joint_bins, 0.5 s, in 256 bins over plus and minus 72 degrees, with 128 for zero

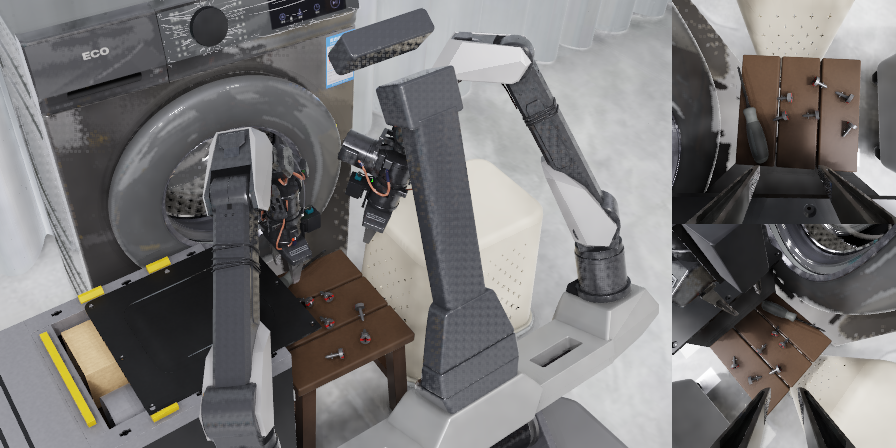R joints 45 108 -59 8 -15 -5, 287 -90 450, 19 17 -97, 67 -75 0, 21. L joints -41 134 -105 41 14 53, 346 59 392, 1 -1 -100, -100 0 -1, 50. Camera -581 575 1467, 61 -42 -67, -56 -83 0

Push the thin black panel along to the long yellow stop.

128 128 128 128 129 127 56 137 117 152 114 125 137 143
